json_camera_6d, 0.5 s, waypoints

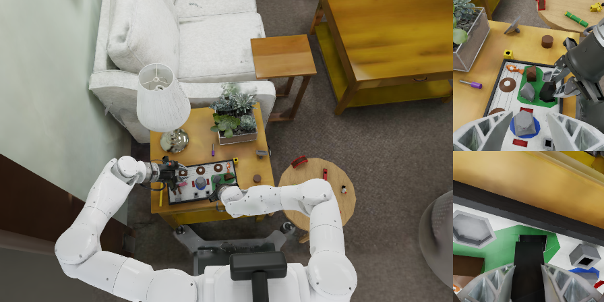R -37 172 1432, -23 -5 97, -87 45 -19, 24. L -170 96 1273, 67 8 74, 33 86 -38, 30. Camera 1433, -1 -40 -92
{"right": {"position": [-0.037, 0.172, 1.432], "rotation": [0.426, 0.893, 0.147, -0.874, 0.448, -0.187], "gripper": 0.024}, "left": {"position": [-0.170, 0.096, 1.273], "rotation": [0.668, -0.498, -0.553, 0.326, 0.864, -0.384], "gripper": 0.030}}

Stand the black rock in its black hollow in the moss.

{"right": {"position": [-0.039, 0.177, 1.437], "rotation": [0.424, 0.893, 0.149, -0.874, 0.447, -0.189], "gripper": 0.013}, "left": {"position": [-0.170, 0.096, 1.273], "rotation": [0.668, -0.498, -0.553, 0.326, 0.864, -0.384], "gripper": 0.030}}
